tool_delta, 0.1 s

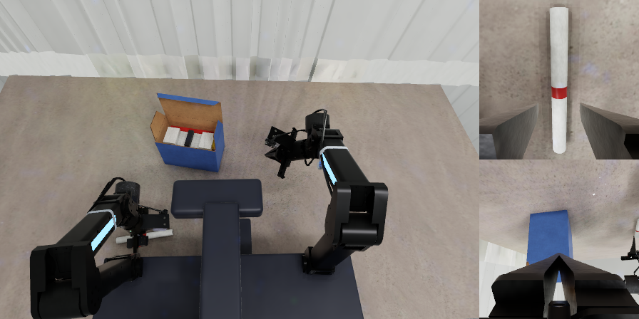R 99 759 442, -70 67 24, -34 -2 -94, 0. L -300 896 232, -1 100 -1, -15 0 99, 44. Camera 945, 1 87 49, 100 -1 0

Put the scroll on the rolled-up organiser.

R475490516498499497500 L500500500500500500501
